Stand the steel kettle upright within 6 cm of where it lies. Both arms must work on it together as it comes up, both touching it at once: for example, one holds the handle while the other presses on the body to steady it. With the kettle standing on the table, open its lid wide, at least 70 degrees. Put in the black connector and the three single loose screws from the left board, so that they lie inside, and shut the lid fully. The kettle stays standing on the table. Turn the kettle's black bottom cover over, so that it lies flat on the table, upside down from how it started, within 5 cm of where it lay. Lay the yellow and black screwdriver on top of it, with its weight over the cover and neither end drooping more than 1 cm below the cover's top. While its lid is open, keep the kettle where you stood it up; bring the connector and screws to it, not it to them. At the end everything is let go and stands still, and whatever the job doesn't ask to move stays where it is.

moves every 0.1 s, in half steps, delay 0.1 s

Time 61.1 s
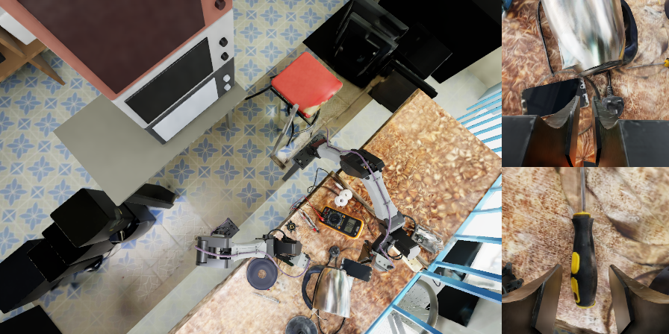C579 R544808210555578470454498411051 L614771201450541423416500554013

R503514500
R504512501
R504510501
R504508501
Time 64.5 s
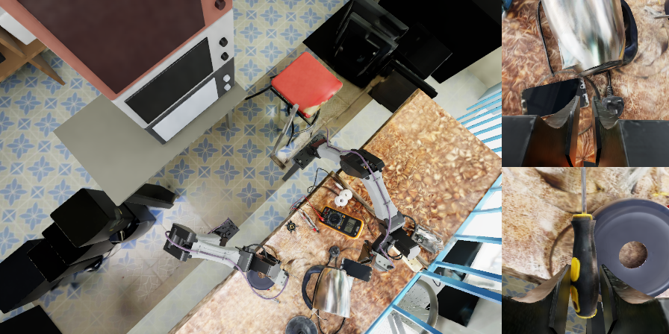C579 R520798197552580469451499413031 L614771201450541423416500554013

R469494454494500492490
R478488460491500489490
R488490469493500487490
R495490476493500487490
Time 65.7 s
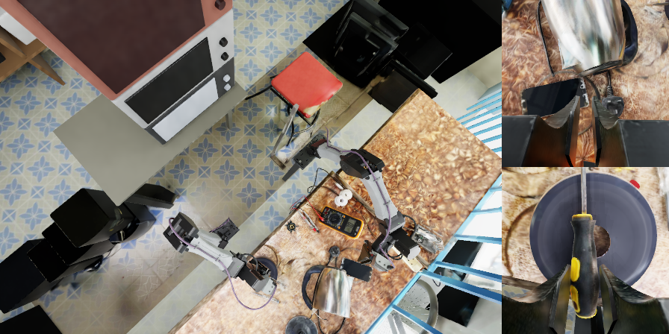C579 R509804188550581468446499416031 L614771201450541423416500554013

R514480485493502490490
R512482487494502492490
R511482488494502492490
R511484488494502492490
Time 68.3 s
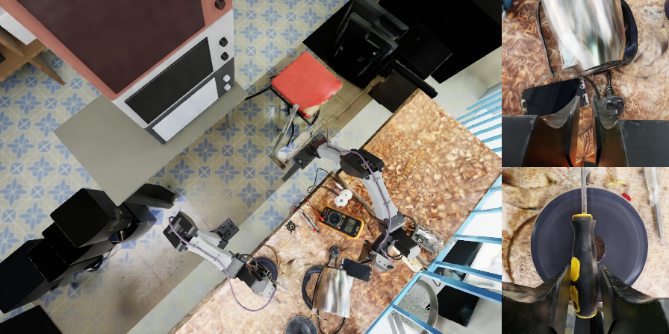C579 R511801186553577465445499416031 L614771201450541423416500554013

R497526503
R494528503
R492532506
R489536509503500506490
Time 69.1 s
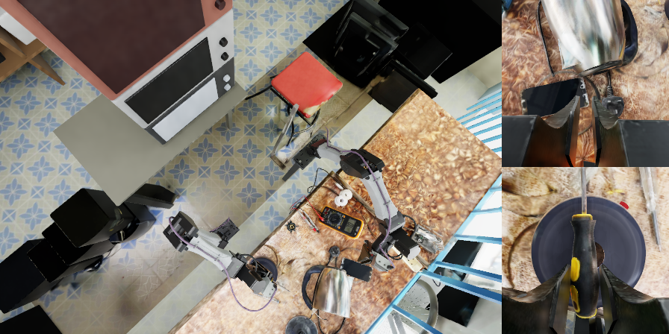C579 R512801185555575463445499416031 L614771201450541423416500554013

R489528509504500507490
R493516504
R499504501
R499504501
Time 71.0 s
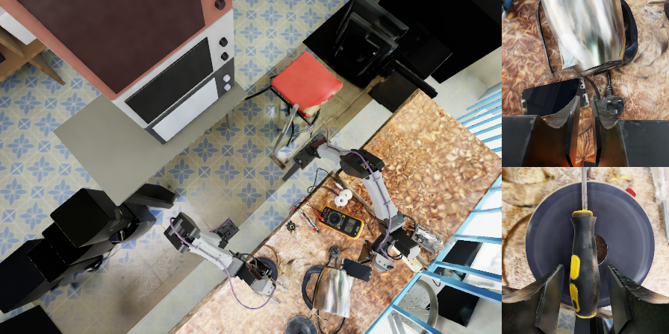C579 R511805187553577465445499416046 L614771201450541423416500554013

hold
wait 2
R489478506500498506500
R476460511503498511500
R485436505492486517500
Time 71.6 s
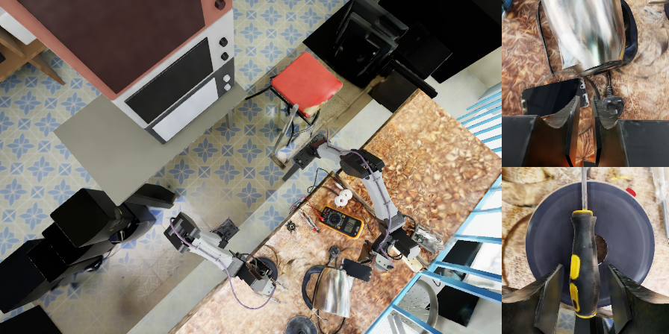C579 R510805187552578466445500416047 L614771201450541423416500554013

R501416496478474518500
R518426490467460523500
R522444491461452529500
R528462491461448535500
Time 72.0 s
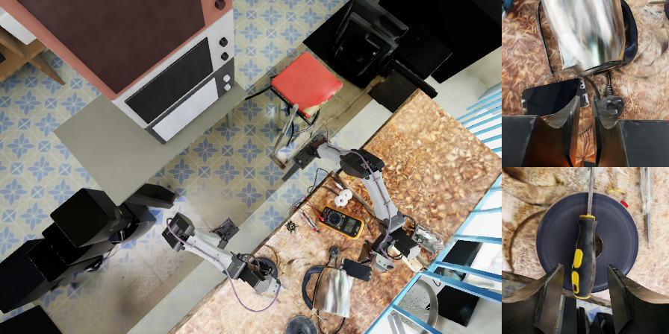C579 R512795187552578466457489410047 L614771201450541423416500554013

R532470489460448536500
R542470488458446535500
R549468486457446534500
R555470486457446534500
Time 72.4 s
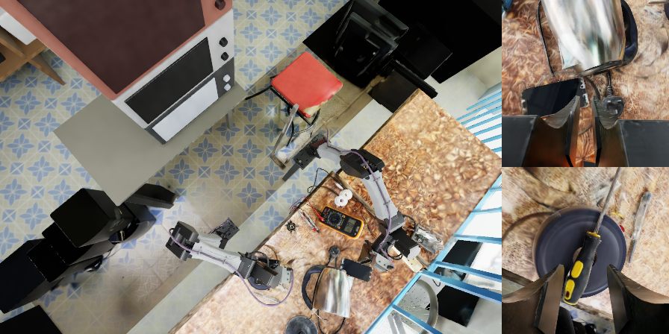C579 R517793187548581466483471406047 L614771201450541423416500554013

R560472486457446534500
R563474486457446534500
R566476486456444532500
R569480485456444532500
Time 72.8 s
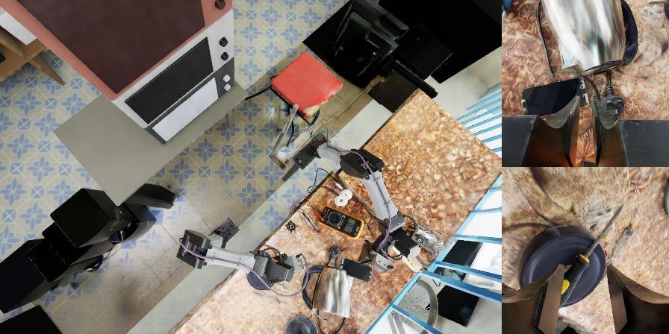C579 R527792186544583466516455412047 L614771201450541423416500554013

R572482485456444532500
R577482485454444531500
R582482484454444528500
R582484484455442527500
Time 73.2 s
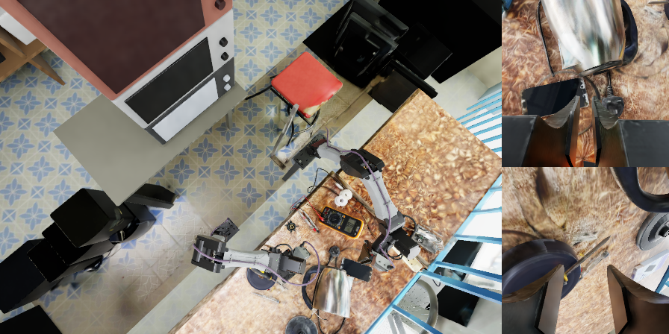C579 R538793186538585463552447433047 L614771201450541423416500554013

R584484484457442525500
R593494483458446521500
R601502483461450518500
R589518482472468512500
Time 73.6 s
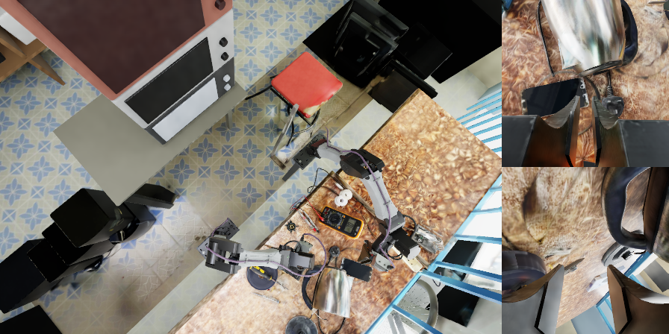C579 R547795185537584460573448457047 L614771201450541423416500554013

R573528481485484505500
R551510485490494499500
R535494489491498495500
R525480491493500493500
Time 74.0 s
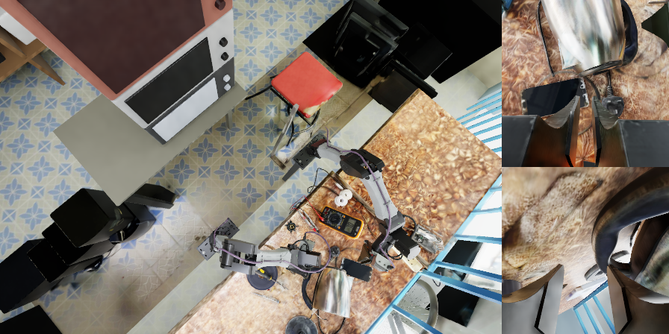C579 R556803183535584459582451470047 L614771201450541423416500554013

R522476491493500493500
R520478491493500493500
R520478491491500495500
R515482493493500496500
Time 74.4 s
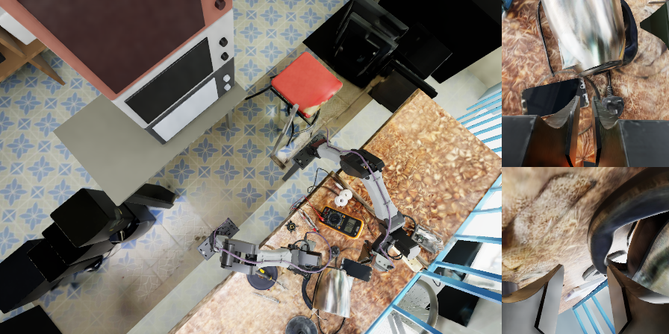C579 R557803183536584458582450471047 L614771201450541423416500554013

R510490496
R504498498
hold
R500504503
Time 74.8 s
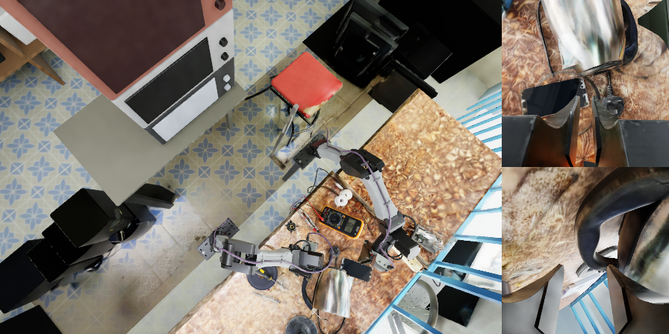C579 R559800182538581456580447472047 L614771201450541423416500554013

R500504503
hold
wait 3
R507510493
R514522485499502501500
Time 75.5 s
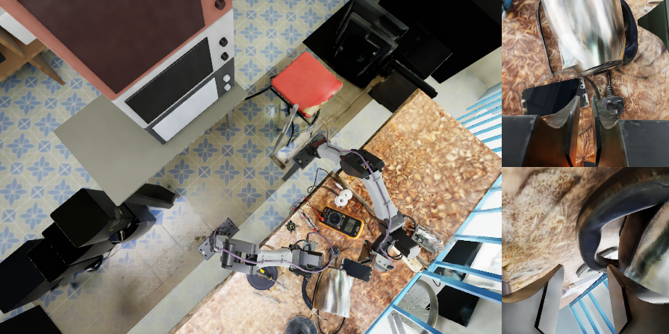C579 R559801182537581456581448473047 L614771201450541423416500554013

R519528480
R519528474499504501500
R516520474
R513516471
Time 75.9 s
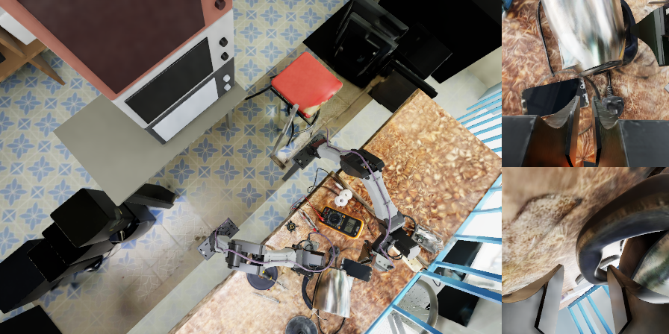C579 R563806181536582456582450473047 L614771201450541423416500554013

R505510474
R502510477
R504510479
R504510479
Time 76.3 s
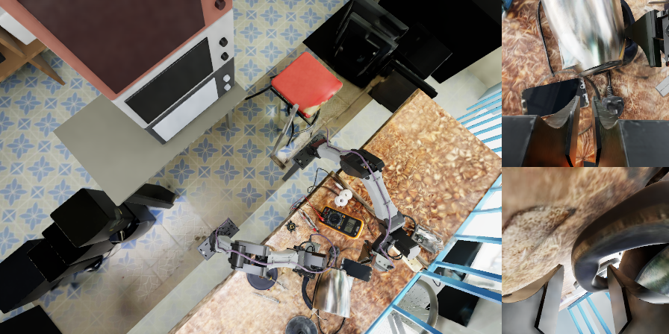C579 R564808179536582455582449473047 L614771201450541423416500554013

R504512479
R502514477
R501510482
R500508483
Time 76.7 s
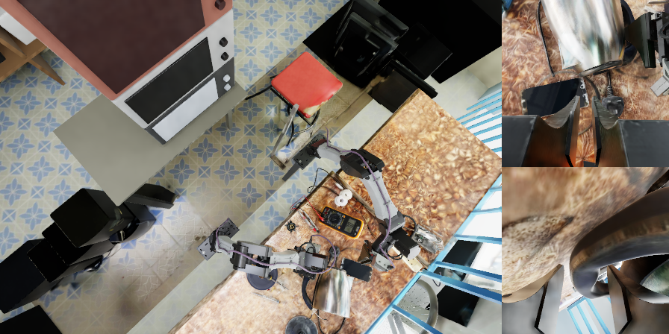C579 R565809178536582455582449473047 L614771201450541423416500554013

R501506484
R501506484
R498506484
R497504486
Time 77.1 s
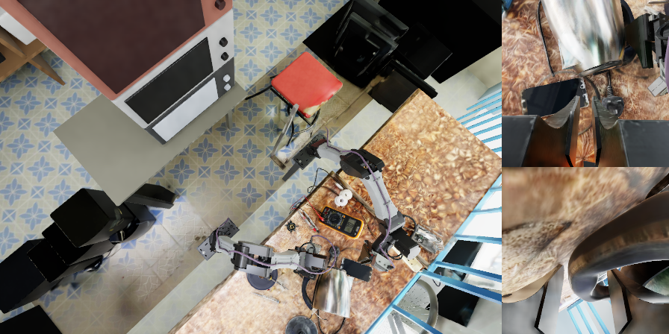C579 R566810178536581454582449473047 L614771201450541423416500554013

R495504487
R495504487
R495504487
R496504490
R497504494
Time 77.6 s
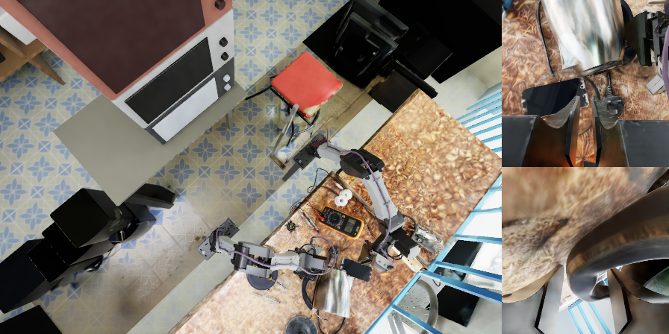C579 R565810176536581454581448473047 L614771201450541423416500554013

R499504501
R500504503
R500504503
R500504503
R500504503
R499504501
R500502503
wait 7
R499502501501498501460
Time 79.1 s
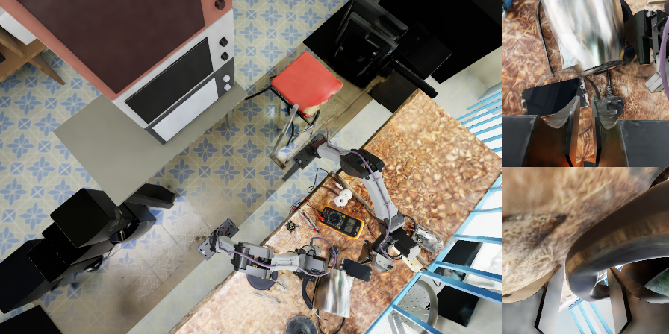C579 R565810176536581454581448472047 L614771201450541423416500554013

R499502501501498501460
R499500499499500501469
R497498497497500500470
R497498497497500500470
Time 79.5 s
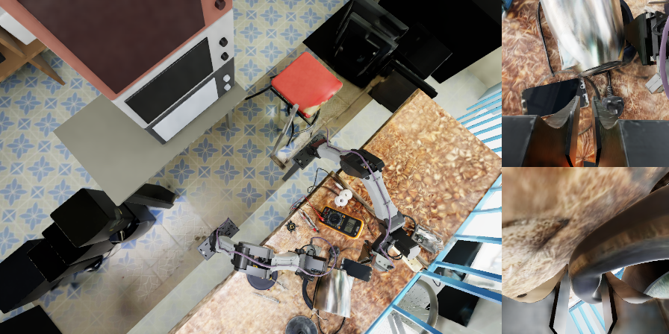C579 R565811176536582455581449472031 L614771201450541423416500554013

R497498497497500500470
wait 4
R497478503501502499490
R497456509506506497490
R498434517514514494490
R499412527524520489490
R498396537531528485490
R502382541532532478490
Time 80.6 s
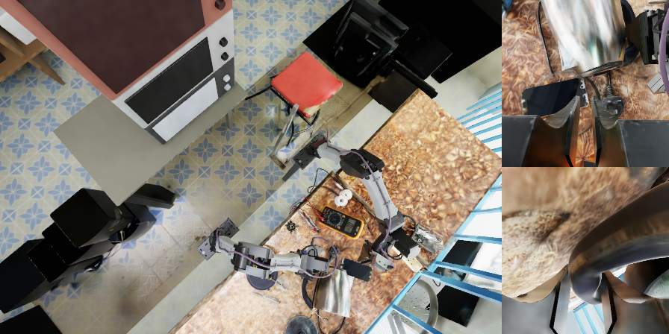C579 R565810177533584458582452468030 L614771201450541423416500554013

R508376538530536471490 L497510483497506503500
R517370538527538465490 L492520465493514504500
R525372529526540461490 L485532449489520509500
R530376523526540458490 L477556443489526512500
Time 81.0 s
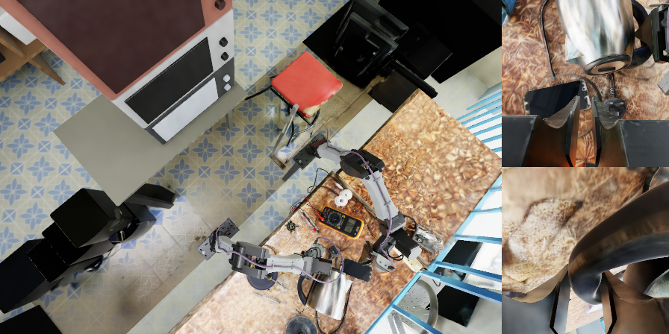C579 R561806184525592471576463447030 L615770199450539423417501555013

R536386512513532460490 L462580447492530514500
R534392502505522463490 L452582449490532513500
R534398496498516468490 L446572455486530512500
R532400492495512470490 L445564459485530510500
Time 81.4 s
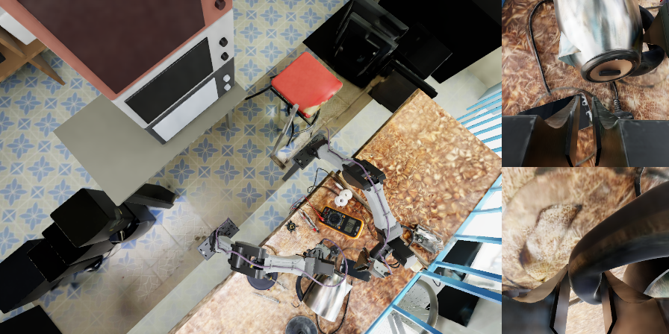C579 R561803187526594477568465436030 L612778193441534427422498562013

R532402492495510470490 L460546470486522509500
R532402492494510469490 L461548477490516507500
R534406491492508470490 L463546481493512504500
R534418488489506473490 L466550487497510506500
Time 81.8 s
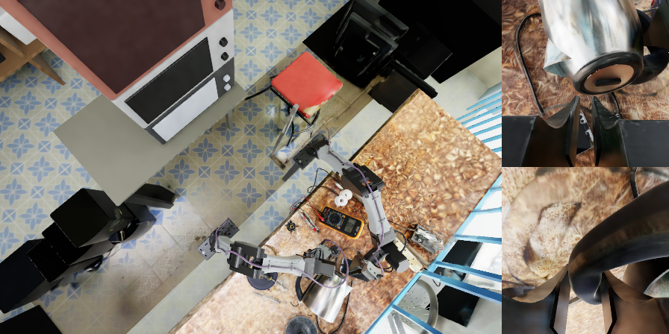C579 R561800188528593478565465433030 L606782188433528431428502570013

R527442487491504480490 L463550487504508507500
R512474487493502490490 L464548485506506508500
R504498490493500499490 L470548485509504508500
R504510493 L473550485509502508500
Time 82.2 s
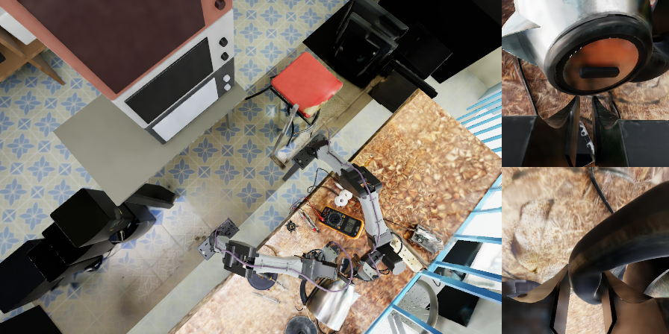C579 R565790187537589475559457432030 L602782186432526431430505571013

R503510494 L478552485510502507500
R504510496 L480550484510502507500
R506510500 L480550486509502505500
R506510500 L481544482509502505500
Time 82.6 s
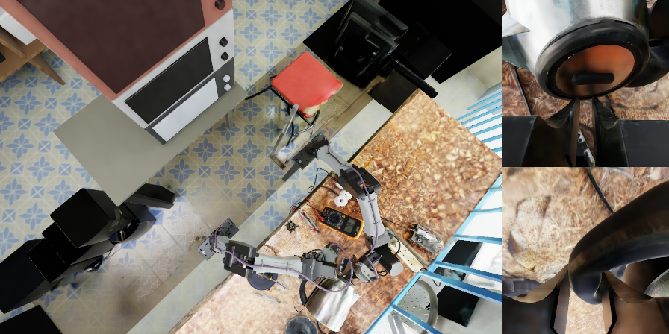C579 R564789186537589473558455432030 L599782185431525432431503572013

R504512501 L481538479507500504500
R504512501 L483538481506502503500
R504512504 L483538483506502503500
R504512504 L481540485506502503500
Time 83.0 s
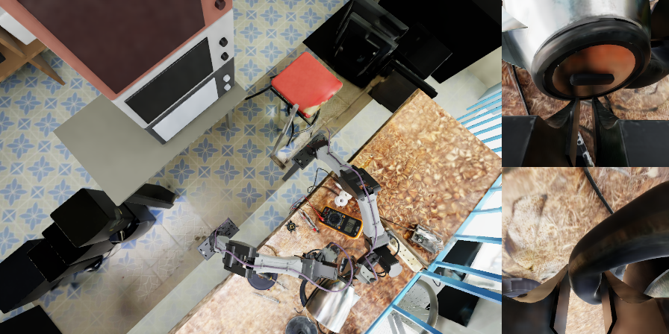C579 R564789185537589472558454432030 L599783184431525432430502571013

R503514506 L483540486506502503500
R503514506 L483540486506502503500
R502512507 L481540488504504504500
R502510507 L483534489504504504500
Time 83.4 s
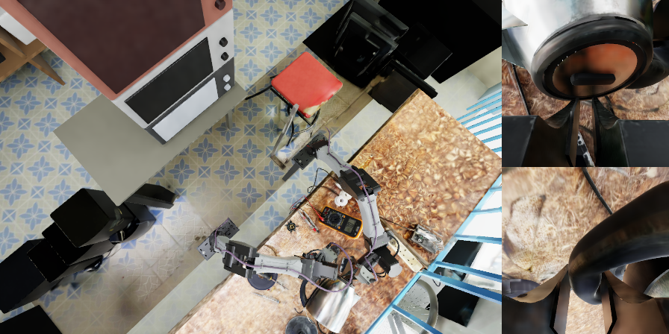C579 R564790185537588472558454433030 L599784184432526432430502571013

R503508508 L486520492
R499506507 L496498496
R497506506 L503484497
R497506506 L504482498
